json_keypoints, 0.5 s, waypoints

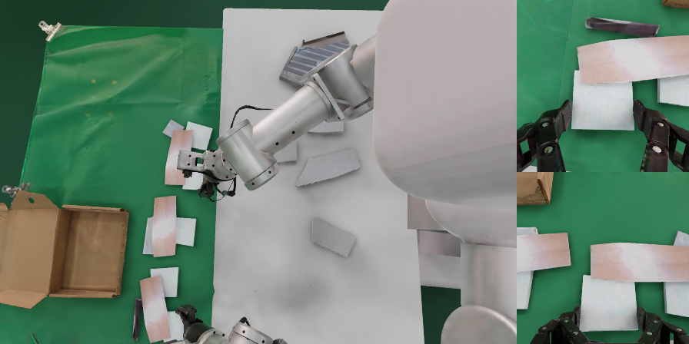R 457 -41 28, 37 0 -93, -1 -100 -1, 76. L 467 377 26, 47 9 -88, 21 -98 1, 73. Camera 279 105 990, 2 -18 -98, -100 -9 0
{"right": {"points": [412.0, -41.8, 139.6, 457.0, 6.8, 28.6, 456.5, -89.5, 27.9]}, "left": {"points": [410.7, 365.3, 131.6, 477.0, 331.3, 26.8, 457.9, 422.0, 26.2]}}

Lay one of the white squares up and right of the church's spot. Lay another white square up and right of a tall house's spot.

{"right": {"points": [372.1, -45.0, 168.6, 408.1, -3.9, 53.9, 407.6, -87.5, 54.3]}, "left": {"points": [372.5, 358.3, 165.3, 428.8, 329.3, 55.9, 413.1, 407.2, 56.0]}}
